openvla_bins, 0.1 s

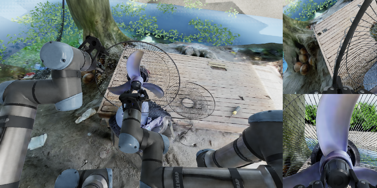R -28 -34 701, 6 -70 71, 99 -5 -13, 41. L -210 -146 665, 6 -14 99, 78 63 4, 3. Camera 1068, 1 -63 -77

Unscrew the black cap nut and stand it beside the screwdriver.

128 129 128 127 149 106 75 128 128 128 128 128 128 0
